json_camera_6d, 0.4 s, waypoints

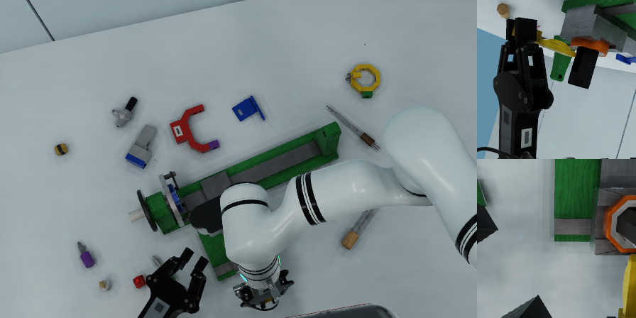R 47 229 971, 10 50 86, 91 -39 11, 14. L -68 153 891, 53 -82 23, -81 -41 43, 21. Camera 1063, 0 -27 -96
{"right": {"position": [0.047, 0.229, 0.971], "rotation": [-0.392, -0.776, 0.494, 0.914, -0.389, 0.115], "gripper": 0.014}, "left": {"position": [-0.068, 0.153, 0.891], "rotation": [0.255, 0.412, 0.875, -0.808, -0.406, 0.427], "gripper": 0.021}}

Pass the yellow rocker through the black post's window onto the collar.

{"right": {"position": [0.045, 0.225, 0.972], "rotation": [-0.397, -0.790, 0.467, 0.912, -0.399, 0.100], "gripper": 0.000}, "left": {"position": [-0.068, 0.153, 0.891], "rotation": [0.254, 0.413, 0.875, -0.809, -0.405, 0.426], "gripper": 0.022}}
